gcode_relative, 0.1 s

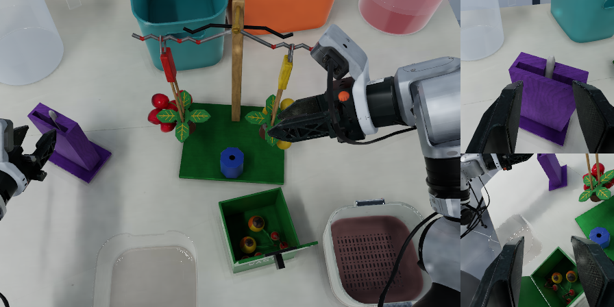R 325 -116 269, 17 84 -51, 77 -44 -47, 39. L 409 229 153, 90 -21 -37, -23 -97 1, 40. Camera 80 -32 682, 45 -4 -89, -9 -100 0

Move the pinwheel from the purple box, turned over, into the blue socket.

T1 G91 G1 X-0.8 Y1.1 Z0.6 A1.9 B2.9 C-0.7 S37.9
T2 G91 G1 X0.0 Y0.0 Z0.0 A0.0 B0.0 C0.0 S41.7
